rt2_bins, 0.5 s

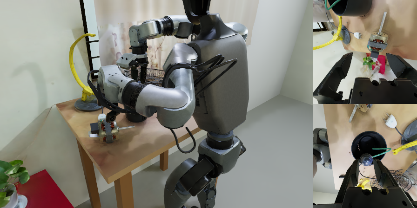R 216 128 162, -4 7 -100, 98 22 -3, 30. L 138 303 139, 56 -12 -82, -79 21 -57, 80. Camera -402 533 461, 69 -55 -47, -62 -78 0

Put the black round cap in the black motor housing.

0 128 138 129 122 127 129 255 128 128 128 128 128 128 0
